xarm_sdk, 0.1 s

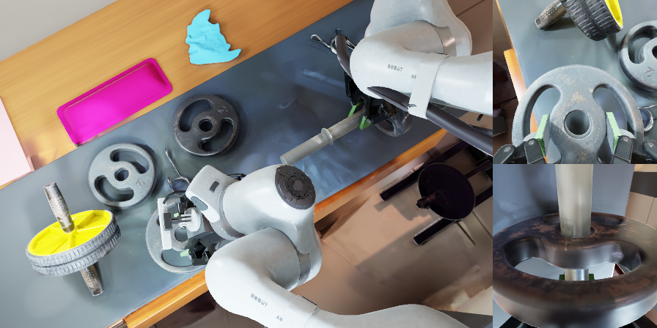R 558 -267 79, -24 18 -95, -97 -1 24, 28. L 543 169 82, 21 53 -82, 93 -36 1, 68. Camera 390 119 1005, 22 -14 -97, -53 -85 0
right.set_servo_cartesian([558.2, -267.4, 78.8, 165.6, 10.3, -91.9])
right.set_gripper_position(268)
left.set_servo_cartesian([543.0, 169.0, 82.4, 179.2, -35.1, 69.6])
left.set_gripper_position(660)

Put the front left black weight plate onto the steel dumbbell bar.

right.set_servo_cartesian([558.2, -267.4, 78.9, 165.6, 10.3, -91.8])
right.set_gripper_position(0)
left.set_servo_cartesian([549.3, 170.1, 83.1, 178.4, -36.3, 70.2])
left.set_gripper_position(275)
